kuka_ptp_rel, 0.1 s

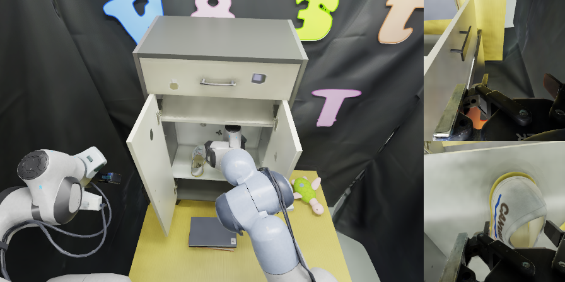R joints 45 41 -32 -96 28 143 6, 701 -99 353, 22 2 -98, 8 100 4, 87. L joints 4 -63 6 -159 2 125 8, 347 360 653, 48 0 -88, 0 100 0, 87. Camera -111 -54 1354, 69 4 -72, 6 -100 0

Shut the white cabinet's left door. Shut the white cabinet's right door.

R: PTP_REL {A1 2.53, A2 -2.22, A3 -1.48, A4 -3.54, A5 -0.56, A6 2.25, A7 0.65}
R: GRIP(87.6)
